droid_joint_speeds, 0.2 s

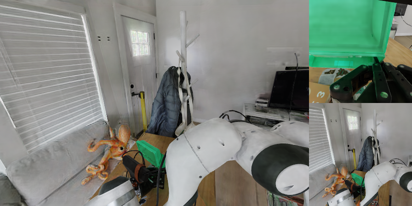R joints 24 45 11 -77 -54 59 -42, 544 85 64, -26 -94 -21, -97 24 8, 4. Camera 323 489 578, 49 -79 -36, -86 -51 -6

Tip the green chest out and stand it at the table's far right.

[0.00, -0.01, 0.00, -0.01, 0.00, 0.01, -0.01, 1.00]
